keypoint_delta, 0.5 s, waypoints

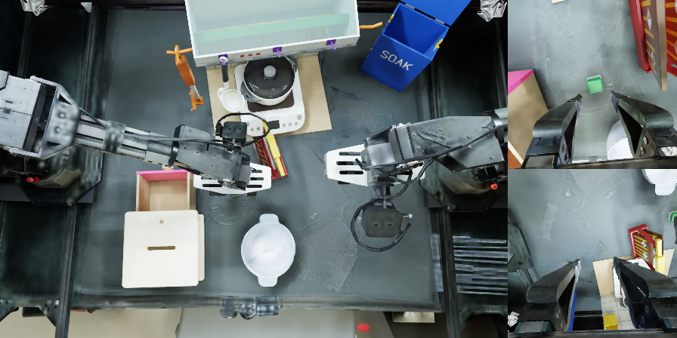R 190 664 127, -1 100 1, -100 -1 2, 43. L -41 815 119, -1 100 2, 100 1 -1, 37. Camera 870, 0 98 20, 100 0 0

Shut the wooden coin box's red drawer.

R500500500505500500496500500 L435444532520493548492495550
